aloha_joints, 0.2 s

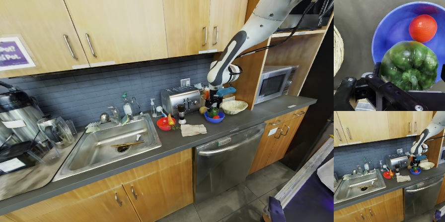R joints -1 25 -4 -122 2 147 -5, 573 -52 221, 1 0 -100, 3 100 0, 87. Camera 75 560 600, 82 -37 -43, -46 -88 -12
[-0.019, 0.435, -0.073, -2.130, 0.036, 2.574, -0.092, 0.99]

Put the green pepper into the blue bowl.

[-0.014, 0.406, -0.078, -2.129, 0.029, 2.543, -0.088, 1.00]
